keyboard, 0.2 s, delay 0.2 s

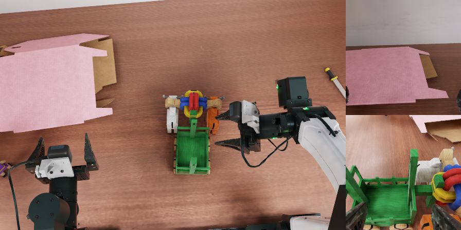R 105 755 223, -90 43 5, 7 3 100, 61. L -258 718 188, -12 11 99, 99 7 12, 96. Camera 909, -1 94 33, 100 1 0

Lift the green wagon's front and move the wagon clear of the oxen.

R> a3 f2 x1
